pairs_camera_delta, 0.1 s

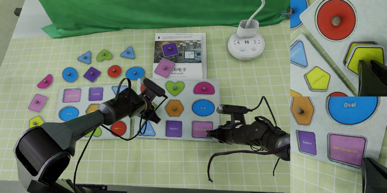R 243 127 810, -27 13 95, 96 8 26, 1. L 4 47 850, 19 14 97, 76 60 -24, 12. Camera 837, -12 -41 -90

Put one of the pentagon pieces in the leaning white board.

R: position x=+2 y=+2 z=+1 rotation rx=-0.5 ry=+0.4 rz=-0.6 grip=+1 | L: position x=+2 y=-9 z=-2 rotation rx=+1.3 ry=+0.6 rz=-0.4 grip=-5
